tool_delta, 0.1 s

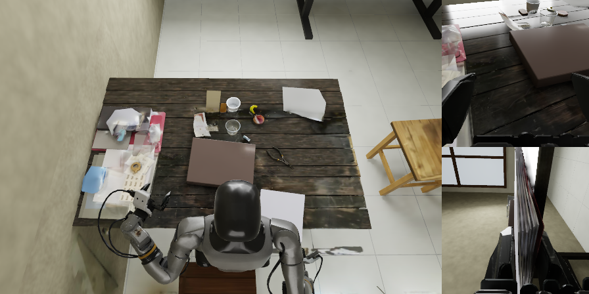R 287 1082 181, -6 1 100, 0 100 -1, 16. L -224 939 313, 38 28 88, 92 -4 -39, 82. Camera 1091, 1 89 46, 100 -1 0

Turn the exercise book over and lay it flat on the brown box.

R500500500500500500484 L500500500500500500500
